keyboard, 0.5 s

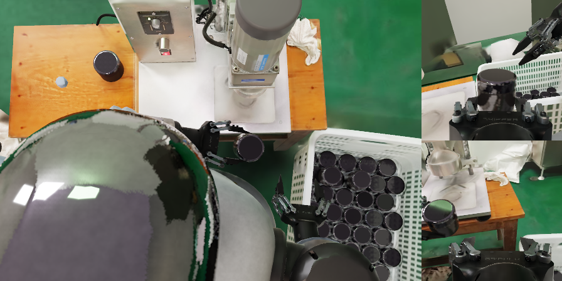R 198 922 58, 4 59 81, 99 8 -10, 80. L 86 941 134, 92 39 -7, -15 18 -97, 63. Camera 1461, 0 99 16, 100 0 0

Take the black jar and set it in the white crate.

R> a27 r19 s1 i2 q1 j1 L> d31 f8 s11 i1 e4 j1 x17
